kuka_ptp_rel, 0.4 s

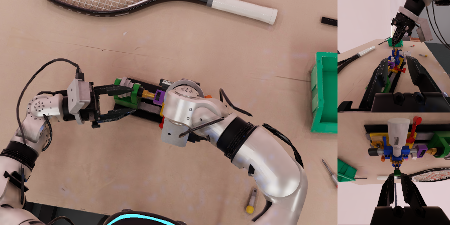R joints -104 -32 84 15 -23 -16 71, 358 -1 138, 46 -2 -89, 7 100 1, 13. L joints -31 57 -29 19 -63 -14 -63, 311 113 145, 35 -94 3, -94 -35 2, 38. Camera 81 -19 936, 27 6 -96, 22 -98 0

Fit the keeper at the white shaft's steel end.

R: PTP_REL {A1 1.03, A2 0.21, A3 0.52, A4 -0.76, A5 -0.92, A6 1.25, A7 -0.61}
R: GRIP(0.0)
L: GRIP(39.1)
